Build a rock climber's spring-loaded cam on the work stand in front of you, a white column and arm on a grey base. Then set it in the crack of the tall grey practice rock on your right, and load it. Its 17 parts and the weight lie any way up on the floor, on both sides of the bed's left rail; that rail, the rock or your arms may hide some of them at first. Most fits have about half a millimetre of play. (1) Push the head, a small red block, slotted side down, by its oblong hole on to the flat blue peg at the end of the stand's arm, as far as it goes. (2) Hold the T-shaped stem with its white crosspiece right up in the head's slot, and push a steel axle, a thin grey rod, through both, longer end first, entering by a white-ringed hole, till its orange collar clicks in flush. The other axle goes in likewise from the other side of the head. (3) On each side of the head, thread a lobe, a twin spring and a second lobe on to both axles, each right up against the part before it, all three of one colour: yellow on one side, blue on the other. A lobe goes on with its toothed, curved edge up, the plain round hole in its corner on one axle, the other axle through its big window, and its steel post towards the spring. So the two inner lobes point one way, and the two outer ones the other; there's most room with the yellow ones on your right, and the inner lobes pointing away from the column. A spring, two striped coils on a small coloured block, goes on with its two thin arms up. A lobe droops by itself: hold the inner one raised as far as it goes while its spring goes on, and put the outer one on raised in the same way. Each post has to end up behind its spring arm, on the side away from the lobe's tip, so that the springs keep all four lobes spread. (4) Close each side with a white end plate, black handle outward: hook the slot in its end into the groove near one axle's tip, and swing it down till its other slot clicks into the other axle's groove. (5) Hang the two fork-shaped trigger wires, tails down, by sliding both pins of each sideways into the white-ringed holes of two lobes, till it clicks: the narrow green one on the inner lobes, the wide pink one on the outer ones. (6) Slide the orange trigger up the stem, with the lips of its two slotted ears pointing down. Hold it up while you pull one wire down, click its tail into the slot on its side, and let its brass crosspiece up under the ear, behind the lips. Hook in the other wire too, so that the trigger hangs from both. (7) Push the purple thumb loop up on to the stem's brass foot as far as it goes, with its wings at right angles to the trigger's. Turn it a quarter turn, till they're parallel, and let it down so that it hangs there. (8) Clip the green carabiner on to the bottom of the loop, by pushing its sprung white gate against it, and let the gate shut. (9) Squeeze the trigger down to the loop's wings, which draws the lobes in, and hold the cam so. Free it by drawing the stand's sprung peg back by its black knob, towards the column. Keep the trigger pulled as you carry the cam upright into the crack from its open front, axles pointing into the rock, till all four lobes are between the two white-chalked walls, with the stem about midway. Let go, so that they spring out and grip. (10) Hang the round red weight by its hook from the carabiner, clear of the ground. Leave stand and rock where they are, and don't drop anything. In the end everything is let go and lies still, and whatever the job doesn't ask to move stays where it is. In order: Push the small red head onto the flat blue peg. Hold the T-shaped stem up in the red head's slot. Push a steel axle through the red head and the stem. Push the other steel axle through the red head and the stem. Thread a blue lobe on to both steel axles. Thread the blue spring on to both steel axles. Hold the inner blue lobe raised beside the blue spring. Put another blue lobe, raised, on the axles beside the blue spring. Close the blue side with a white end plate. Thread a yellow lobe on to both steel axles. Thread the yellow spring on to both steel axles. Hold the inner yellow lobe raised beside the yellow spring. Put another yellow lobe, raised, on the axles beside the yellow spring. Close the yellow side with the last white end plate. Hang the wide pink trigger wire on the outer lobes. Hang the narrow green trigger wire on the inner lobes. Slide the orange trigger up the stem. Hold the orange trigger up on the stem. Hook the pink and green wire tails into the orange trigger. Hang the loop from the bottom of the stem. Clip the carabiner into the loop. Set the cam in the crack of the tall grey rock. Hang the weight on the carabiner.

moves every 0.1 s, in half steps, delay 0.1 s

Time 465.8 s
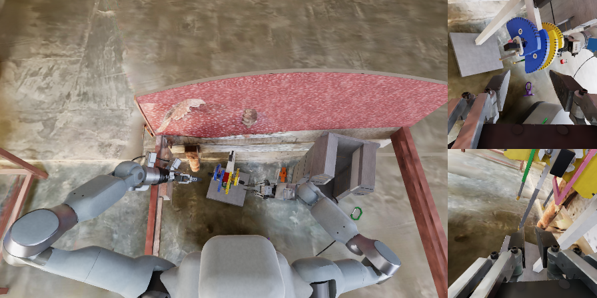C566 R526811336410538520505463593016e636752248 L473773334574566516566436461051e382668262

R534524514520494468500
R533528511522494469500
R535530510520494468500
R536534508519494469500
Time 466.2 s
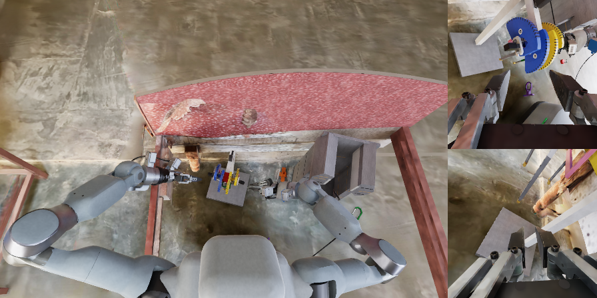C566 R534818339422557524488449585016e638748248 L473773334574566516566436461051e382668262

R537532511519494469500e503498495
R540538510517494468500
R538536514519494469500
R539538517519494469500
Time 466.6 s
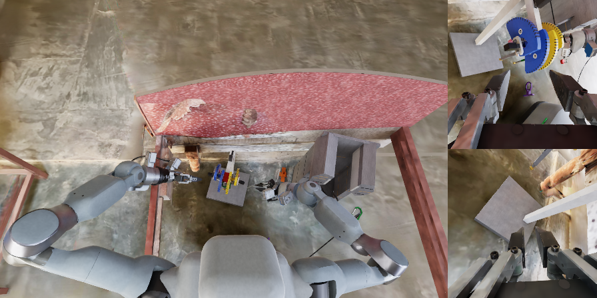C566 R543825341436571530472442576016e639746248 L473773334574566516566436461051e382668262

R538538514517494468500
R539538517519492469500
R536536517519492469500
R535538519517492468500
